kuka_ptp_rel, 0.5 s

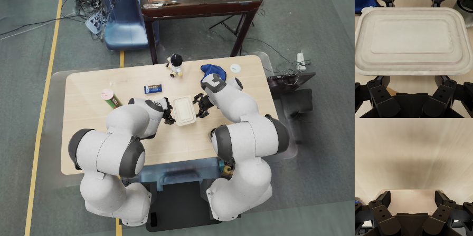R joints 19 20 -18 -130 59 123 -7, 477 -114 81, -13 63 -76, -99 -17 2, 75. L joints -11 16 -9 -138 -82 147 90, 458 6 74, 9 -64 -77, -99 -17 3, 75. Camera 77 11 1175, 31 -2 -95, -5 -100 0

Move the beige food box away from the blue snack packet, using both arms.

R: PTP_REL {A1 2.30, A2 -4.16, A3 1.71, A4 -6.22, A5 -2.66, A6 1.07, A7 -2.60}
R: GRIP(74.6)
L: PTP_REL {A1 -0.64, A2 -8.58, A3 -2.64, A4 -11.95, A5 -17.63, A6 2.61, A7 8.56}
L: GRIP(75.0)
